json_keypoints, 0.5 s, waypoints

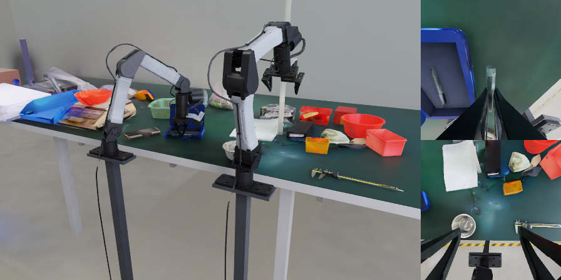R 273 -352 299, 45 3 -90, 2 -100 -2, 98. L 269 117 44, -3 2 -100, -94 -35 2, 11. Camera -938 -675 559, 83 44 -36, 46 -89 -1
{"right": {"points": [219.9, -354.8, 406.3, 272.4, -292.6, 300.2, 274.4, -410.7, 297.7]}, "left": {"points": [272.2, 113.8, 164.1, 254.1, 111.2, 44.5, 283.0, 121.9, 43.8]}}

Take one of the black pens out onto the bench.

{"right": {"points": [219.9, -354.8, 406.5, 272.4, -292.5, 300.4, 274.5, -410.7, 297.9]}, "left": {"points": [265.2, 111.8, 147.4, 254.8, 109.8, 27.4, 273.6, 116.5, 27.3]}}
